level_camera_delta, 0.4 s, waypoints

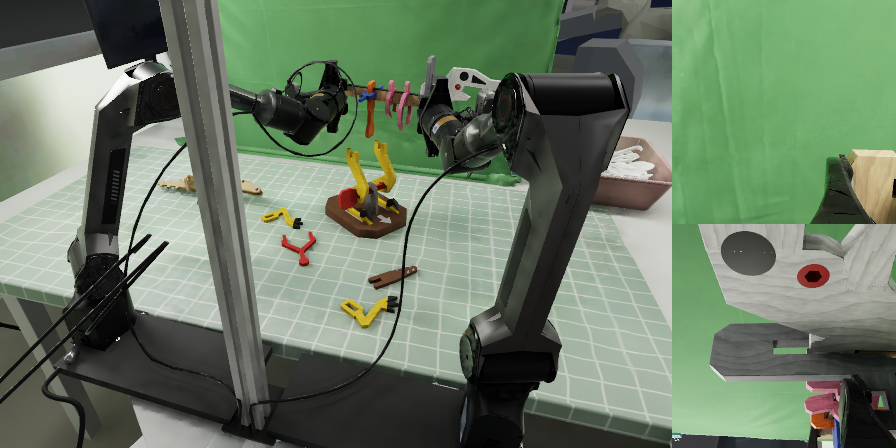R 172 250 823, -12 -4 99, 2 100 4, 22. L 9 253 953, 25 -1 97, -1 -100 -1, 24. Camera 531, 0 54 84, 100 0 0

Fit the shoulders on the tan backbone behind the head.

R500510500496500499478 L500494500500500497476
